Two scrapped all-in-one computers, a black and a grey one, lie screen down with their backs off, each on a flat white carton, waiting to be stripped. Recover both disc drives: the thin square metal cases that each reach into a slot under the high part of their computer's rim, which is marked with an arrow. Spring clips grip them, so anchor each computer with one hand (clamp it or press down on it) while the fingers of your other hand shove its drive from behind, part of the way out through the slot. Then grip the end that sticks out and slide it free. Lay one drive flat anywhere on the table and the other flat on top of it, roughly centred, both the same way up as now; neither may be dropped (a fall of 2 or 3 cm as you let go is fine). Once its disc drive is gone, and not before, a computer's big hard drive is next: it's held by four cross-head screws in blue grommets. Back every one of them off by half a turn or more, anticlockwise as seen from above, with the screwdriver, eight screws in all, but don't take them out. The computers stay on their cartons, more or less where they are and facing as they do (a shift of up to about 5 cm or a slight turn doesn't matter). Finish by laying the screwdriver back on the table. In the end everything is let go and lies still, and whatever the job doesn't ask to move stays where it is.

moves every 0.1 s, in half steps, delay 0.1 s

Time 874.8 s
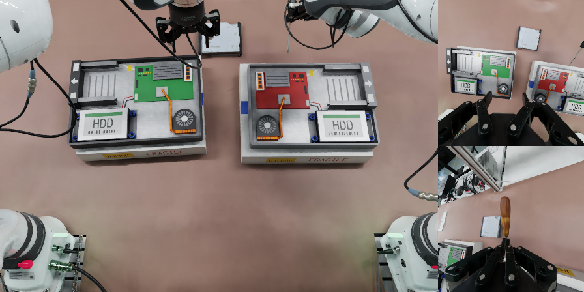C570 R550717432454582533589543516004e615607317 L483681380499600499599501517075e400597294

R426454452537464521496
R427454454539464519496
R429458456539464519496
R427462458537464519496
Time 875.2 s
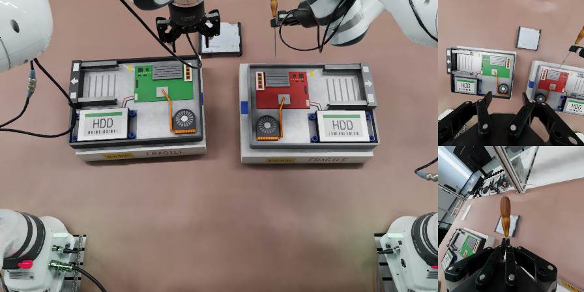C570 R538713426437569536577549540004e618606318 L483681380499600499599501517075e400597294

R425468460537464519496
R419472461535462519496
R417474463535462521496
R413476465535462521496
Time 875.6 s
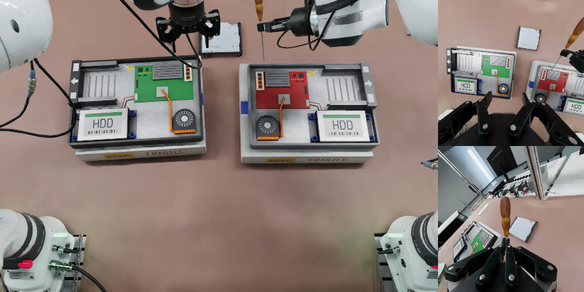C570 R527710419424556533562548562004e620606319 L483681380499600499599501517075e400597294

R413476469535464523496
R411476469535464523496
R411478469535464523496
R411478469535464523496
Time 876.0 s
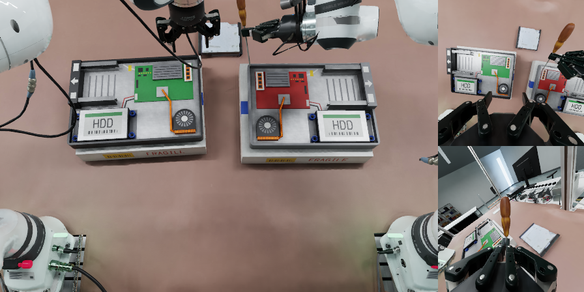C570 R514708414412541525543541581004e620609322 L483681380499600499599501517075e400597294

R409478467533464525496
R409478467533464525496
R409480467533464525496
R409482465533462523496
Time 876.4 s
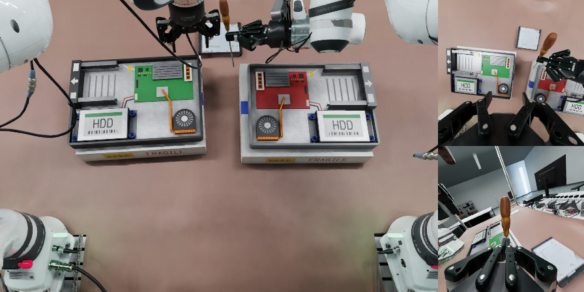C570 R502706409404525515522531592004e619614327 L483681380499600499599501517075e400597294

R407484461535460521496
R403484459535460521496
R401484455535460521496
R400484451535460521496
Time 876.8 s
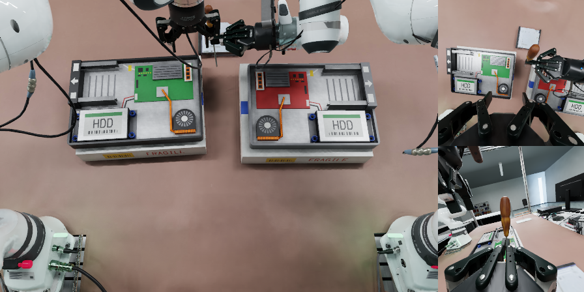C570 R491703404401512499501516599004e617621333 L483681380499600499599501517075e400597294

R420482434529466517496
R437480420524472515496
R460480427516480509496
R482476421510486504496
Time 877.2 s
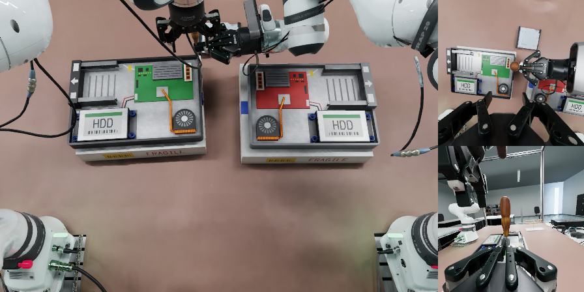C570 R481702396401504487487503599004e613627336 L483681380499600499599501517075e400597294

R495476418506490500496
R507478414504492498496
R513464416504494496496
R519448419
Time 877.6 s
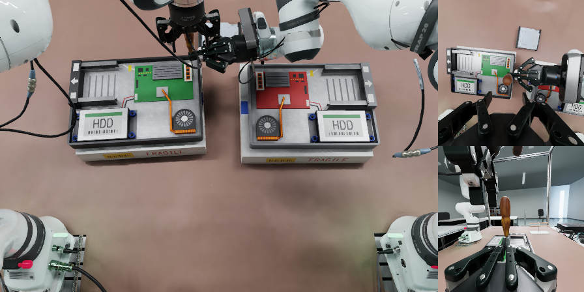C570 R479701388401502484484501599003e613625335 L483681380499600499599501517075e400597294

R520438435
R518434449
R517448461
R513466468
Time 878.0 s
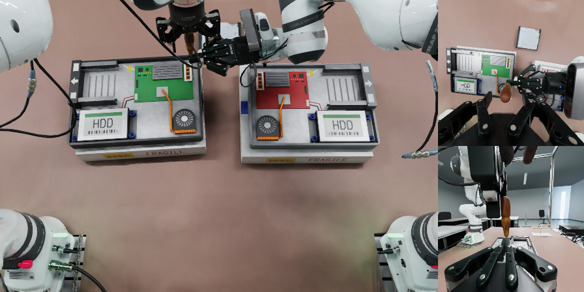C570 R480694384401503484484499599003e615620332 L483681380499600499599501517075e400597294

R511480470
R509486472
R507488474
R507486476
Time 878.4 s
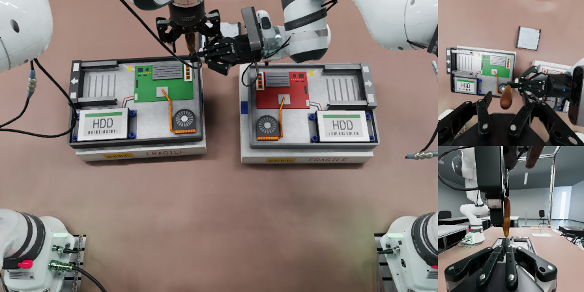C570 R480693383401503483483499599003e615618330 L483681380499600499599501517075e400597294

R507486478
R505488484
R504492492
hold
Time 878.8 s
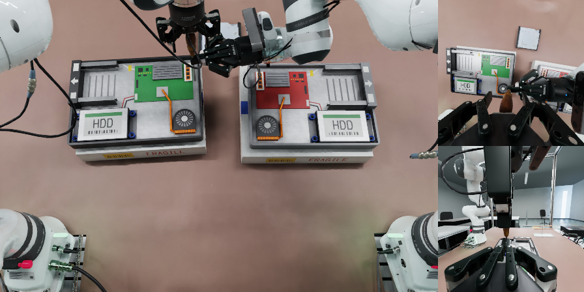C570 R481691380402504482482500598003e616616328 L483681380499600499599501517075e400597294

R498504504
R498506504
R496506504
R496504504
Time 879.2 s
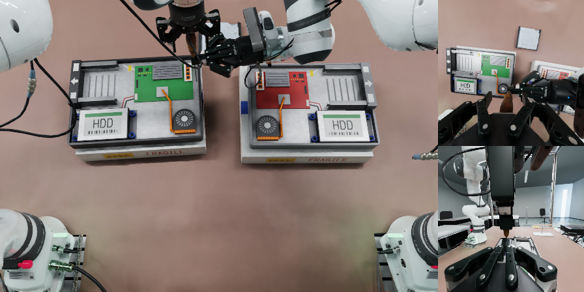C570 R482691379402505483483500599003e616615327 L483681380500600499599501517075e400597294

R496502504
R496502504
R496502504
R496502504
R496502504
R496502504
R496502504
R496502504
R496502504
R496500504
R496500502
hold
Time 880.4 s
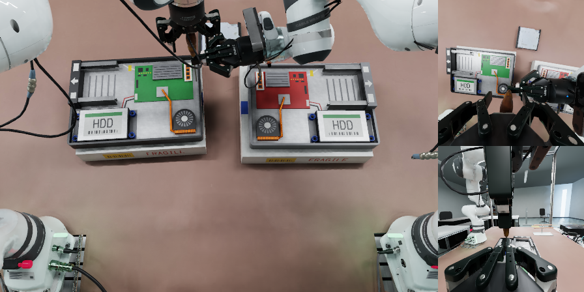C570 R482692380402505483483501599003e616615328 L483681380500600499599501517075e400597294

hold
hold
hold
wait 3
L500512500500500500462
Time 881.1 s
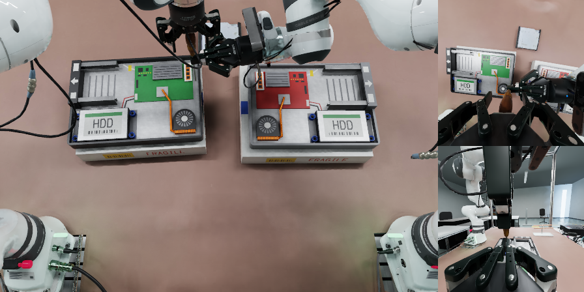C570 R481692380402504483483500599003e616616328 L483681380500600499599501517075e400597294

L500522500500500500462
L500522500500500500463
L500516500500500502480
R500496498 L500510498
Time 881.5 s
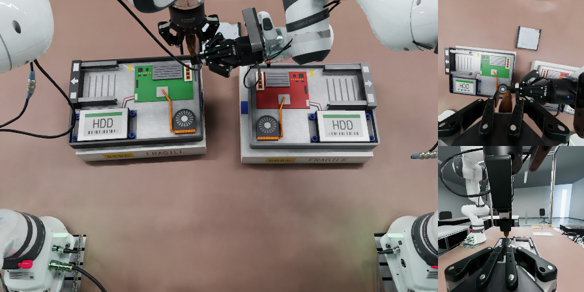C570 R481692380402504483483500599003e616616328 L483682380500600500599500517037e400597294

R500494498 L500508500
R500494500 L500508500500500502463
R500494500 L500508500500500502463
R500494500 L500508500500500502464
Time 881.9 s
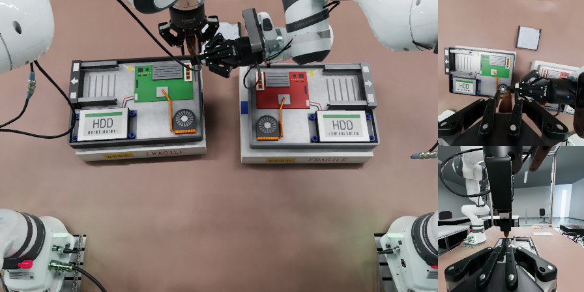C570 R481692380402505483483500599003e616616328 L483682380500600500599500517024e400597294

R500494500 L500508500500500502477
R500494500 L500508500500500502477
R500494500 L500508500500500502477
R500494500 L500508500
R500494500 L500508500
R500494500 L500508500
R500494500 L500508500
R500494500500500500536 L500508500
R500494500500500500536 L500508500
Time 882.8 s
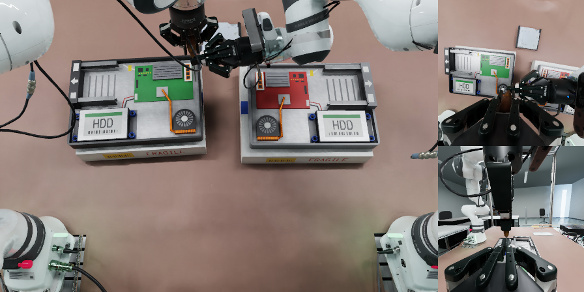C570 R481692380402505483483500599003e616616328 L483682380500600500599500517024e401597294

R500494500500500500536 L500508500
R504506498498500498524 L502502504
R508516496496500496512 L502494508
R510520496 L502490508
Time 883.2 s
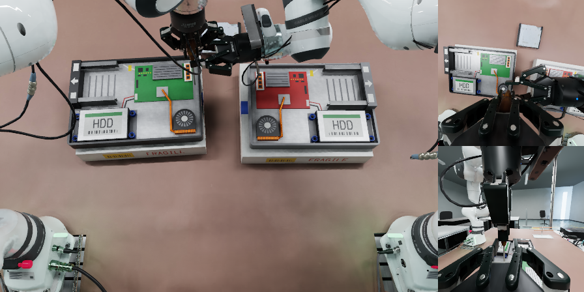C570 R480689381402503483483499598039e616616328 L483685379499600499599501516024e401597294

R510520496 L500488508
R508518496 L500488506
R506512498 L500490506
R502506498 L498494502
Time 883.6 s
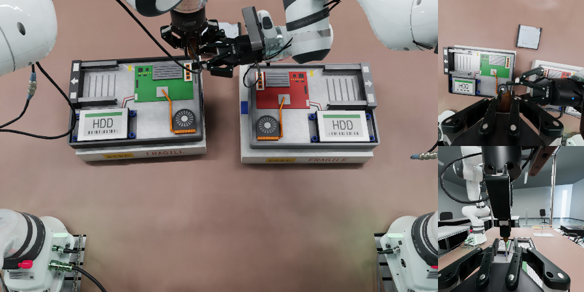C570 R481691380402504483483501599039e616616328 L483684380500600500599500516024e401597294

L496498500
L496500498
R526498505 L496500498
R554498510 L496500498
R582494513 L496500498
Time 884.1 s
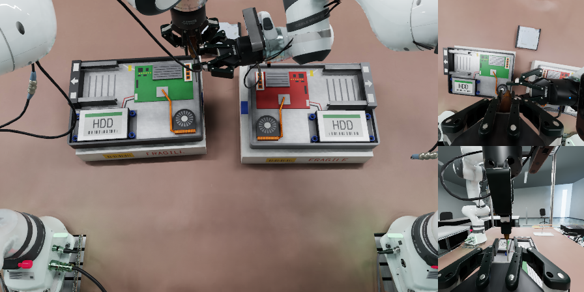C570 R483692381402505483483501599039e617615328 L483683380500600500599500516024e401597294

R602486511 L496500498
R584484503 L496500500
R584478495 L496500500500536500490
R584474489 L498500500500572500490
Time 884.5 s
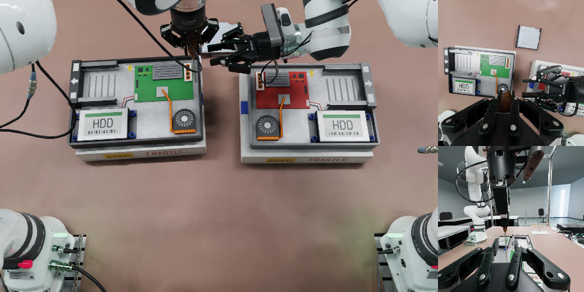C570 R495692384401504484484501599039e622612326 L483684380499600500599501514024e401597294

R584474487 L500500500500590500490
R592470487 L500500500500600498490
R598468489 L502498500500606498490
R598466487 L502498500500606498490
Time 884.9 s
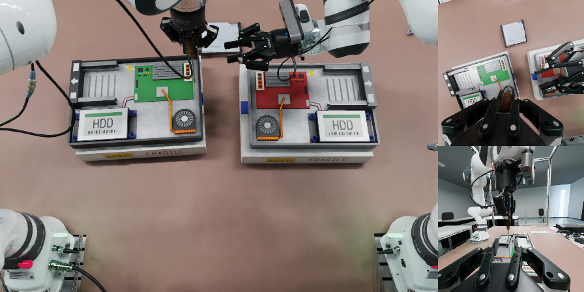C570 R507689384401504484484501599039e626608322 L482684380498600499594501466024e401597295

R570474486 L502498500500622496490
R542480485 L504496500500632496490
R517486483 L504496500502604496490
R504490486 L504496500502612494490
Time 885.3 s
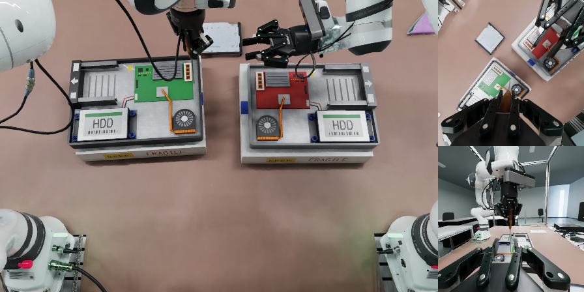C570 R516687384401505484484501599039e629605319 L482684380497600498558500419024e400597295

R502490488 L504494498502622494490
R502490490 L504494498502602494490
R502490492 L504494498502612494490
R502492494 L504496496502620494490
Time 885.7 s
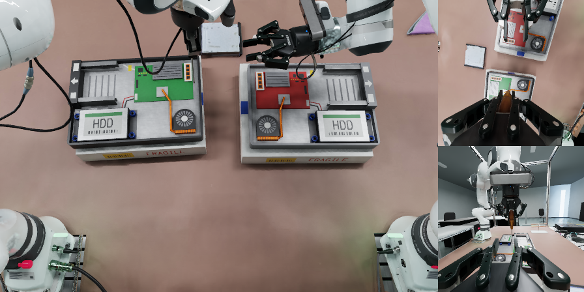C570 R516686383402504483483501599039e629604318 L482684380497600498508499400024e400597296

R504496498 L504496496502600494490
L502496496502610494490
L502496496500620494490
L502496496502600494490
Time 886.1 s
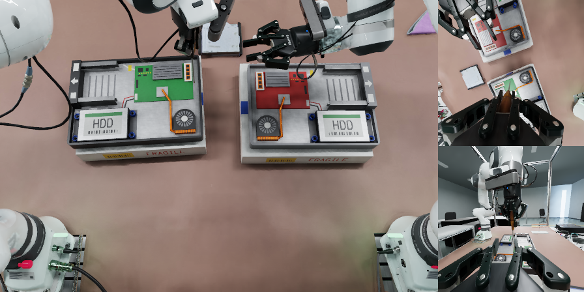C570 R516686382402504483483501598039e629604317 L482684380497600499452498412024e399597296

L477500477502572496490
L455504459502550496490
L432508442502542496490
L436506446502532494490
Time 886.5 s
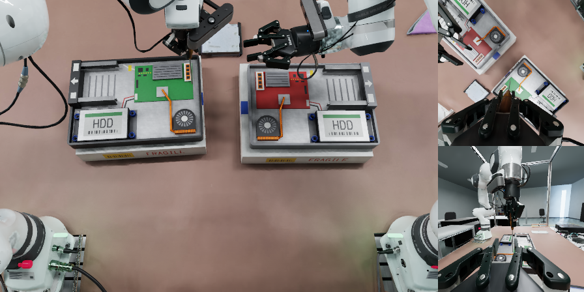C570 R516686383402504483483501599039e629604317 L479685378497600498427497432024e396596295

L428506442502530494490
L424508438504532494490
L418512435504536494490
L434510444504528494490
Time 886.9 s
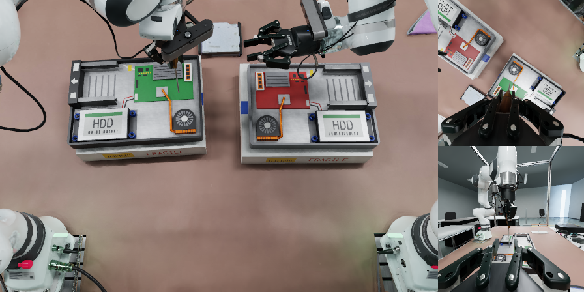C570 R516686383402504483483501599039e629604317 L469686371497600498418497443024e388592288

L430510442504530494490
L428510442504532494490
L420512438504536494490
L434510450506528494490
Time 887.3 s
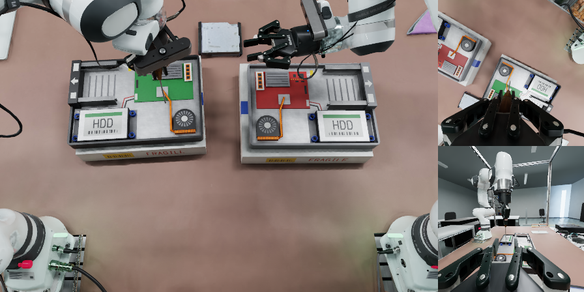C570 R516686383402504483483501599039e629604317 L459687364497600497411496455024e380590281

L430510448506524494490
L426510446506524494490
L418514441506524494490
L432510452506520494490
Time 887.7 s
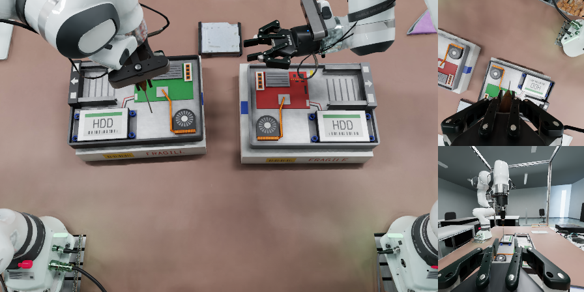C570 R516686383402504483483501599039e629604317 L450689357497600497406496465024e373589273

L430510450506512494490
L432510452506508494490
L433510454506506494490
L439510458506506492490
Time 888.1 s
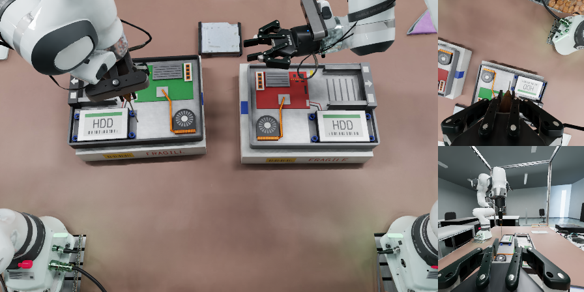C570 R516686383402504483483501599039e629604317 L441690350496600498405496469024e365589266

L449508466506506492490
L467516477506504492490
L482522487506504494490
L490526494504504494490
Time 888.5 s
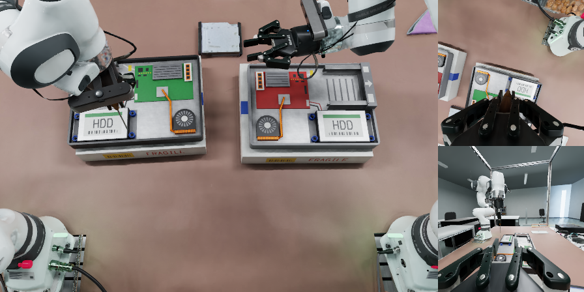C570 R516686383402504483483501599039e629604317 L435691346497600498405497469024e360590261

L494528498504504494490
L496526500504504494490
L496526502504504494490
L498526502504504494490
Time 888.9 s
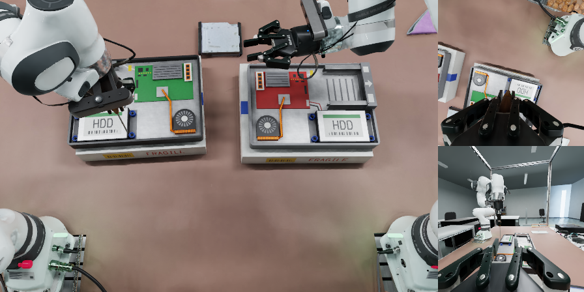C570 R516686383402504483483501599039e629604317 L435695345498600498405497469024e360591260

L498522504504504496490
L498518504502504496490
L498512504502504496490
L500510506502504496490
